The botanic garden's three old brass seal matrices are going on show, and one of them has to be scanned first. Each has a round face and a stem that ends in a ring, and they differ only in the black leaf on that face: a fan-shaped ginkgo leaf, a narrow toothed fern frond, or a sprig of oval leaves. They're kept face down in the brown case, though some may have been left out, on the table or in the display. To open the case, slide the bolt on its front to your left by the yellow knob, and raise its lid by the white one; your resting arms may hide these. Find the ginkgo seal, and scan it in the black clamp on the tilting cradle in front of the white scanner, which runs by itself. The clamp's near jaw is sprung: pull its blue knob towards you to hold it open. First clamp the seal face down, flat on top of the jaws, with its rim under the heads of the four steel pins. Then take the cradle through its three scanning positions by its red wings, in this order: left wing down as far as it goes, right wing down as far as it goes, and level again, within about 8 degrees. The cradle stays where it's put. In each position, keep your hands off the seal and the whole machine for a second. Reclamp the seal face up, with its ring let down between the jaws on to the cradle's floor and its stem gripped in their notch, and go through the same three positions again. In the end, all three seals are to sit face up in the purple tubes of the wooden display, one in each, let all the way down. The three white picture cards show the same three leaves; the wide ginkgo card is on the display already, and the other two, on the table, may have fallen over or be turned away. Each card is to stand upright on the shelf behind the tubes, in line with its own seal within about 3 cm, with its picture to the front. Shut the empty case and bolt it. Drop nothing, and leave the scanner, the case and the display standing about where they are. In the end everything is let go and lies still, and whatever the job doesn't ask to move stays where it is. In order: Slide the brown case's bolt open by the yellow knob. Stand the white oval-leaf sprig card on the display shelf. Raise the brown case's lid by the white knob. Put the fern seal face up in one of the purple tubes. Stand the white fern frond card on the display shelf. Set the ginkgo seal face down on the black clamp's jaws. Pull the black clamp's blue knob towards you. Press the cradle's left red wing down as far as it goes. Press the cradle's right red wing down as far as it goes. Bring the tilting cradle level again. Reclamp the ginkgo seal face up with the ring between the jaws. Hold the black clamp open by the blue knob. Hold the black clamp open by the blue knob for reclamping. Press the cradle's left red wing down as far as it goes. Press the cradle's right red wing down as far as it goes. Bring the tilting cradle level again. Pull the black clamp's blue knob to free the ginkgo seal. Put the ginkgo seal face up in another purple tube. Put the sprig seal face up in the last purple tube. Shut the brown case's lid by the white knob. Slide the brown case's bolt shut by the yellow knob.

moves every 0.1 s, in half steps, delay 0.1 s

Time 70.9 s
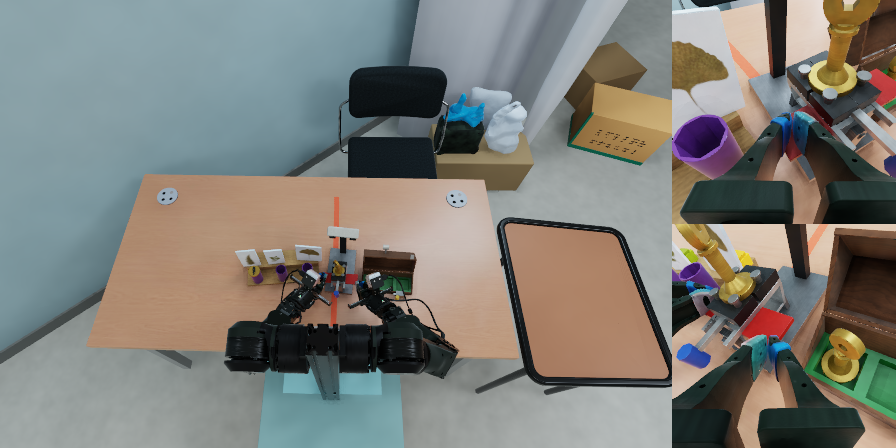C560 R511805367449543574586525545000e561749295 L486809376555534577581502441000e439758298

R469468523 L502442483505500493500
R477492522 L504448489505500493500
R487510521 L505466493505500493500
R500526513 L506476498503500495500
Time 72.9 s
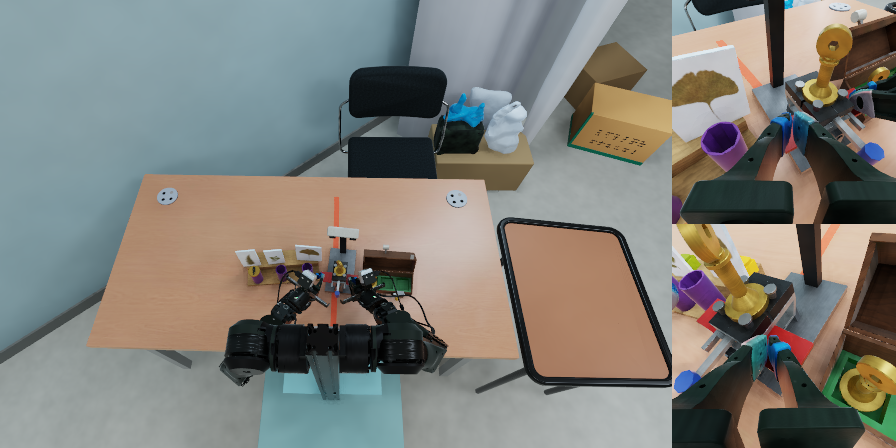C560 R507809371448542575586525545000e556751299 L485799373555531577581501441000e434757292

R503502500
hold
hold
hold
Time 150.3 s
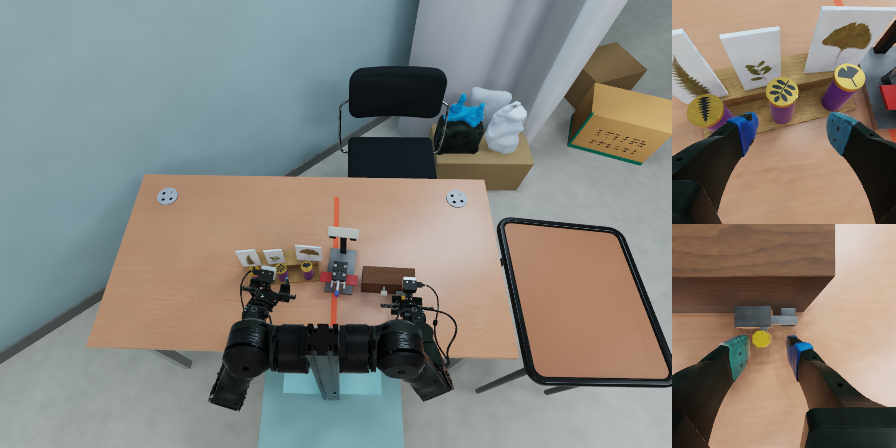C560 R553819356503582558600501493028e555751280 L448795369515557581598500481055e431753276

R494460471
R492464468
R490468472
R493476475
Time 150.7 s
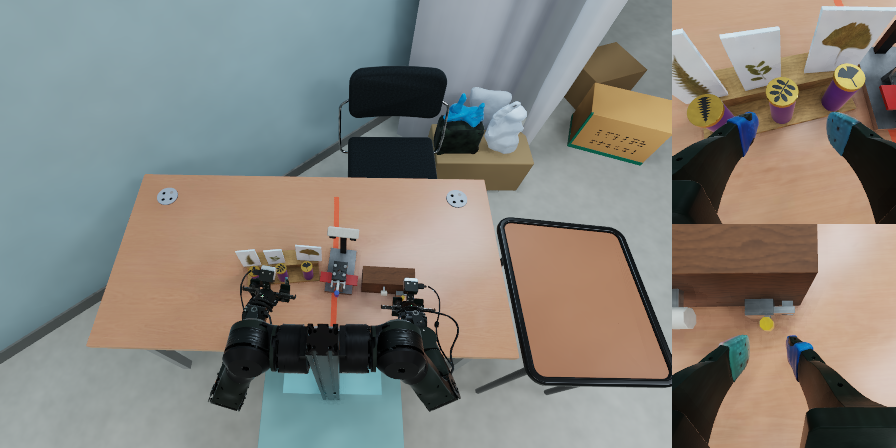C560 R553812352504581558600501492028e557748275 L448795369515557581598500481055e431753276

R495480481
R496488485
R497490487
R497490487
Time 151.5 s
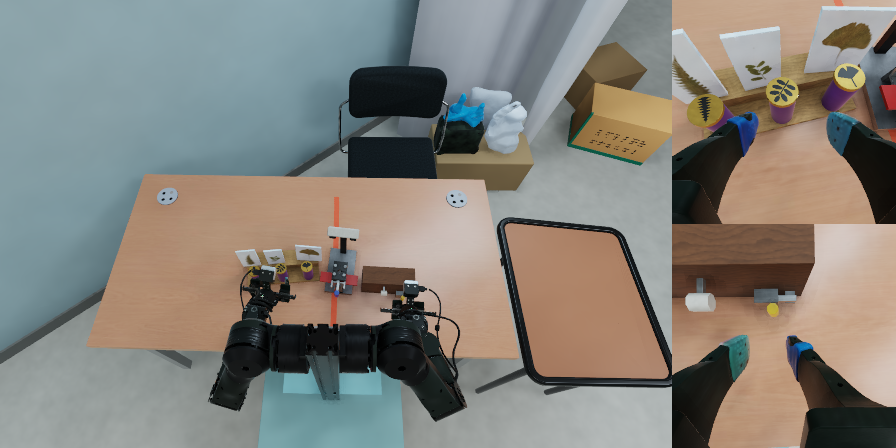C560 R551806348504581558600501492028e559745270 L448795369515557581598500481055e431753276

R499496493
R499500493
R499502493
R498502494
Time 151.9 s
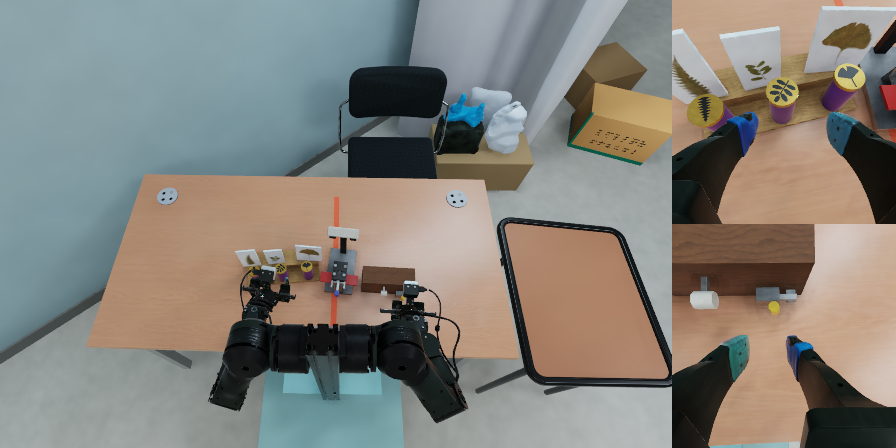C560 R551805347504581559600501492028e559744269 L448795369515557581598500481055e431753276

R499502496
R499502496
R499502496
hold
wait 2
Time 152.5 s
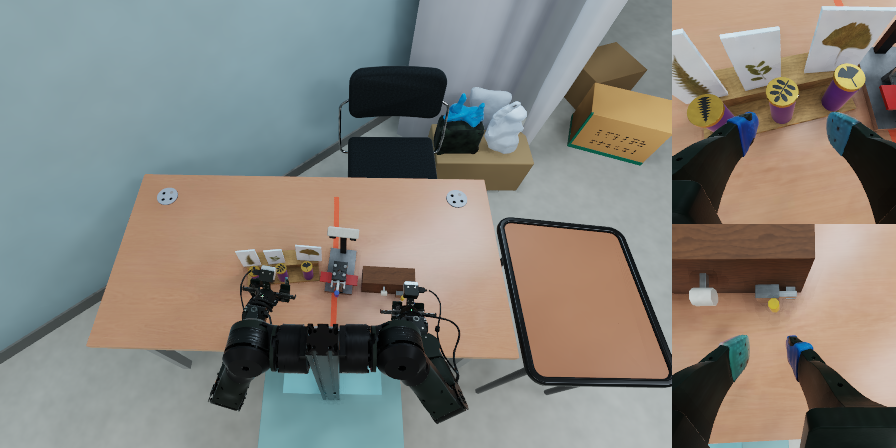C560 R551805347504581558600501492028e559744269 L448795369515557581598500481055e431753276

hold
hold
hold
hold
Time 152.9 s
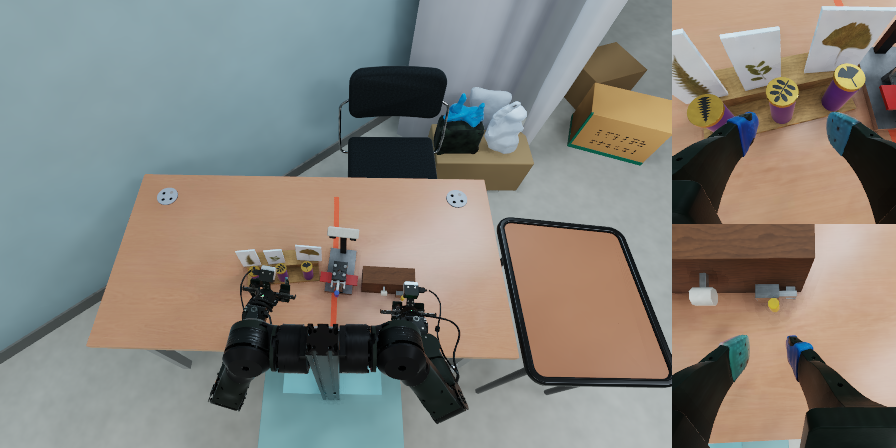C560 R551805347504581558600501492028e559744269 L448795369515557581598500481055e431753276

hold
hold
hold
hold
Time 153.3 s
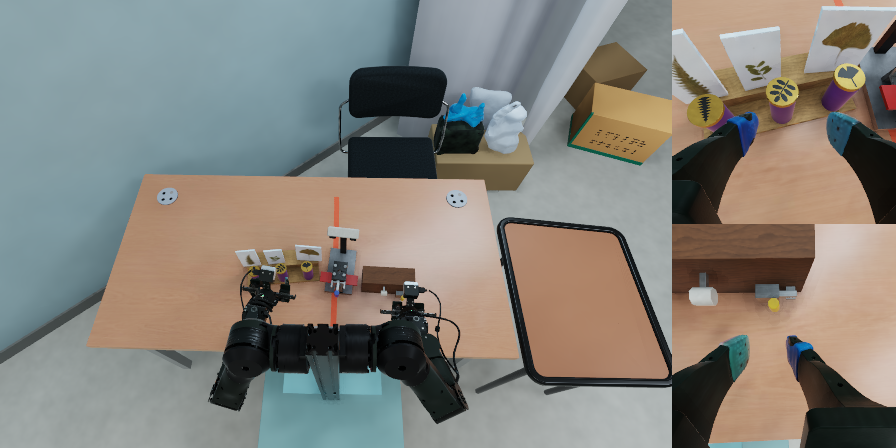C560 R551805347504581558600501492028e559744269 L448795369515557581598500481055e431753276

hold
hold
hold
hold
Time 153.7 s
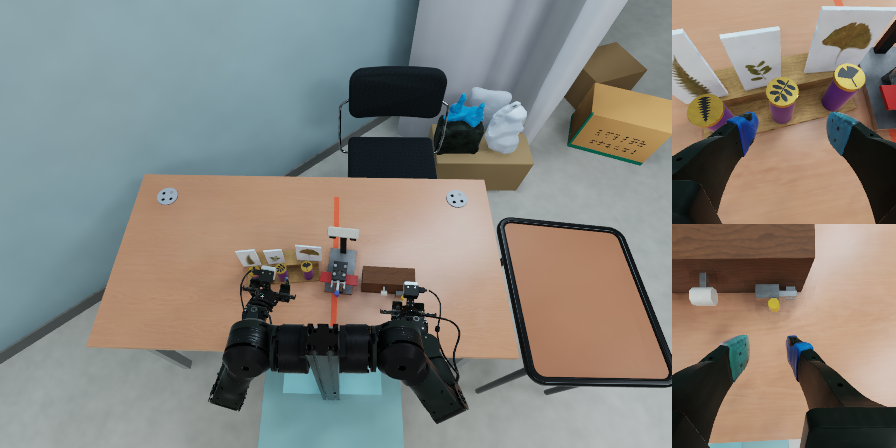C560 R551805347504581558600501492028e559744269 L448795369515557581598500481055e431753276

done
